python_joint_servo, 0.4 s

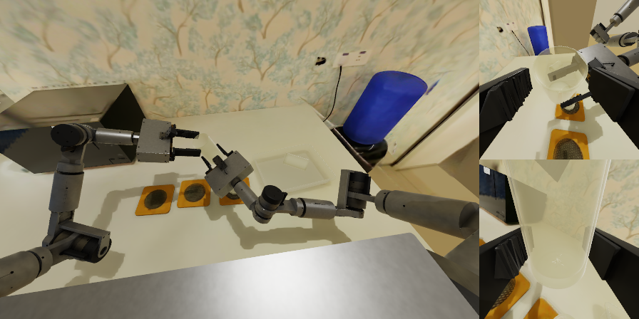R joints 138 -96 -139 -92 -34 63 47, 518 42 233, 89 44 -8, 44 -83 35, 62. L joints 48 95 -95 -99 -65 81 42, 508 90 303, 10 -94 -34, -99 -7 -8, 72. Base. Head -8 49. Camera 85 -9 683, 65 -8 -75, -13 -99 -1
right.servo_j([2.415, -1.678, -2.429, -1.609, -0.600, 1.092, 0.820])
right.gripper.move(0.062)
left.servo_j([0.840, 1.655, -1.652, -1.720, -1.127, 1.421, 0.730])
left.gripper.move(0.072)
base.move(0.000, 0.000, 0.000)
head.move(-0.139, 0.850)

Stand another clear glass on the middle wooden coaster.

right.gripper.move(0.049)
left.servo_j([0.840, 1.656, -1.617, -1.706, -1.119, 1.379, 0.729])
head.move(-0.138, 0.848)
